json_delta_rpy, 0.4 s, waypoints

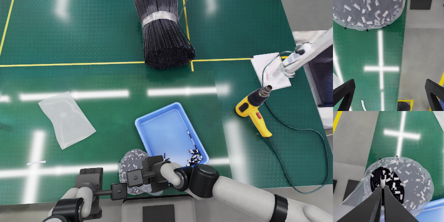R 339 42 183, -9 66 -74, 99 14 0, 3. L 309 180 194, 1 1 -100, -100 1 -1, 89. Camera 340 -22 852, 32 -6 -95, -8 -100 3

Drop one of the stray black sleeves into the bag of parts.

{"right": {"position": {"x": 0.4, "y": -0.5, "z": -0.3}, "rotation": {"roll": -0.1, "pitch": 0.0, "yaw": -0.1}, "grip": 0.20}}
